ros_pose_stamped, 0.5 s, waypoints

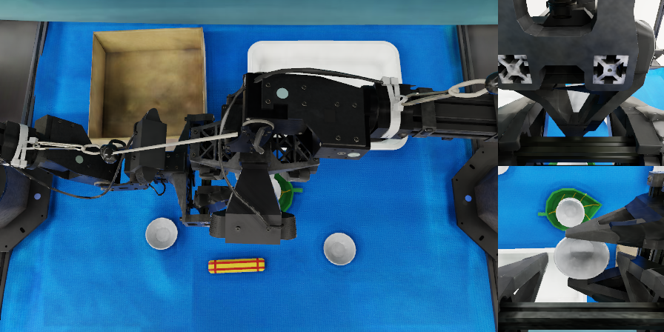R 1 0 218, -1 0 -100, 2 100 0, 70. L 0 -4 212, 1 -100 -1, -100 -1 0, 53. Camera -167 5 798, 28 0 -96, 2 -100 0
right_pose: {position: {x: 0.0009, y: -0.0004, z: 0.2176}, orientation: {x: -0.008, y: -1.000, z: -0.002, w: 0.004}}
right_gripper: {position: 0.0699}
left_pose: {position: {x: -0.0003, y: -0.0037, z: 0.2118}, orientation: {x: 0.503, y: -0.501, z: 0.501, w: 0.495}}
left_gripper: {position: 0.0527}

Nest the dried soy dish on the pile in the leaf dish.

right_pose: {position: {x: 0.0004, y: -0.0003, z: 0.2177}, orientation: {x: -0.007, y: -1.000, z: -0.002, w: 0.004}}
right_gripper: {position: 0.0298}
left_pose: {position: {x: -0.0002, y: -0.0035, z: 0.2132}, orientation: {x: 0.503, y: -0.499, z: 0.501, w: 0.496}}
left_gripper: {position: 0.0124}
